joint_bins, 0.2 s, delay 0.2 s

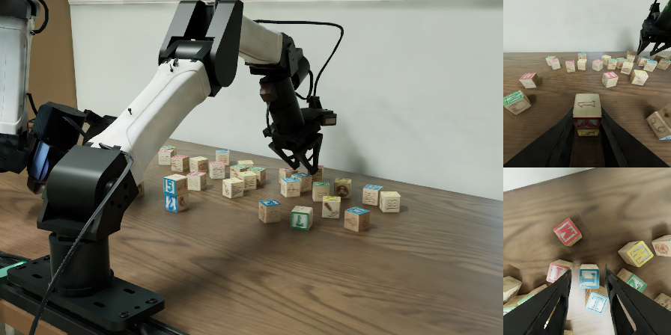R joints 11 152 139 -54 11 24, 595 -162 49, 39 -11 -91, -25 -97 1, 46. L joints -46 122 25 77 -44 -15, 344 66 50, 97 0 -26, 0 -100 -1, 29. Camera -368 -766 341, 77 59 -25, 61 -79 1

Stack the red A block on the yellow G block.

128 127 125 131 128 127 103 128 133 128 134 129 128 46
